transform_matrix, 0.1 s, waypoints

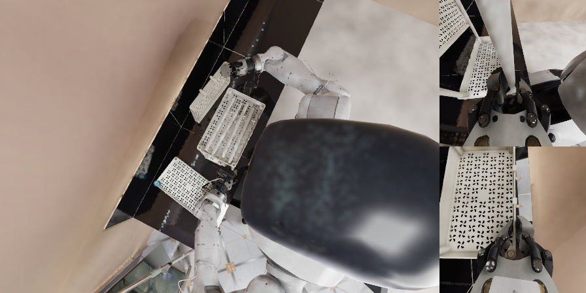R 356 -445 195, 82 57 -1, 6 -7 100, 4. L 175 -70 97, -22 -93 -31, -98 22 3, 10. Camera 218 14 1062, 5 -15 -99, -95 -31 0
right matrix: -0.566 0.057 0.822 0.356 0.819 -0.069 0.569 -0.445 0.089 0.996 -0.008 0.195; gripper: 0.004
left matrix: -0.044 -0.975 -0.216 0.175 -0.308 0.219 -0.926 -0.070 0.950 0.026 -0.310 0.097; gripper: 0.010

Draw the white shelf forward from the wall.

right matrix: -0.611 0.034 0.791 0.374 0.790 -0.039 0.612 -0.435 0.051 0.999 -0.003 0.192; gripper: 0.000
left matrix: -0.046 -0.978 -0.201 0.175 -0.310 0.206 -0.928 -0.070 0.950 0.019 -0.312 0.098; gripper: 0.000
